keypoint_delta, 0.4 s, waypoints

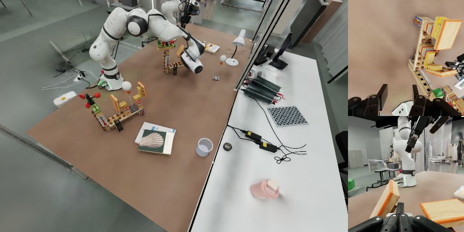R 138 643 1209, -21 12 97, 98 1 21, 0. L 113 538 1439, -27 83 -49, 45 -34 -83, 45. Camera 860, 5 80 60, 100 -6 0

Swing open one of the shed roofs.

R476488488505504500496504498 L501501500502498497498501504
